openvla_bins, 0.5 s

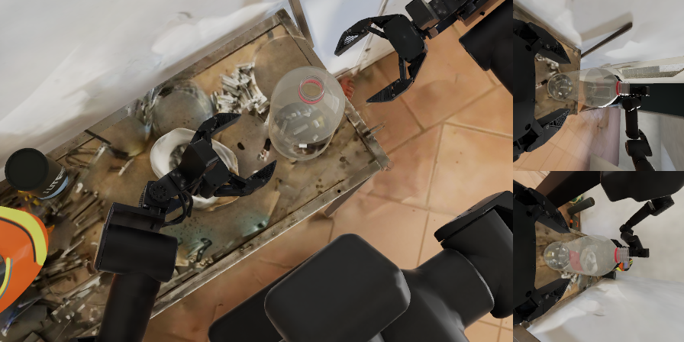R 167 -165 1201, -77 54 34, -52 -84 15, 103. L 10 -63 1184, 73 -46 51, 60 79 -14, 103. Camera 1350, 0 -18 -98

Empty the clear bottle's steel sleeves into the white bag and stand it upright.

125 128 127 129 125 120 255 135 124 129 127 131 137 255
